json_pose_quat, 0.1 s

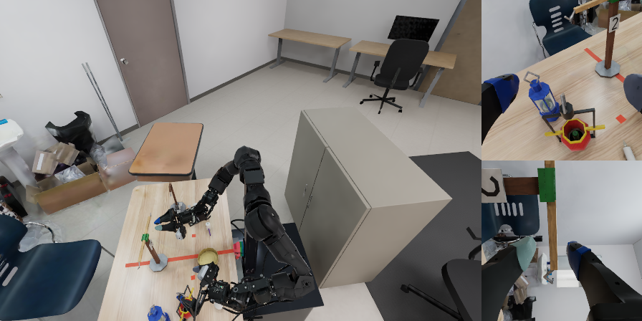R 422 -36 244, 98 22 2, -2 -1 100, 34. L 273 231 269, 89 -41 -19, -44 -87 -19, 100. Camera 123 560 1116, -10 -74 -66, -99 13 0
{"right": {"position": [0.422, -0.036, 0.244], "rotation": [0.444, 0.438, 0.544, 0.560], "gripper": 0.034}, "left": {"position": [0.273, 0.231, 0.269], "rotation": [0.074, 0.733, -0.239, 0.632], "gripper": 0.100}}

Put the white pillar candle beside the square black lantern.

{"right": {"position": [0.369, -0.055, 0.218], "rotation": [0.374, 0.522, 0.496, 0.584]}, "left": {"position": [0.273, 0.229, 0.270], "rotation": [0.077, 0.733, -0.239, 0.632]}}
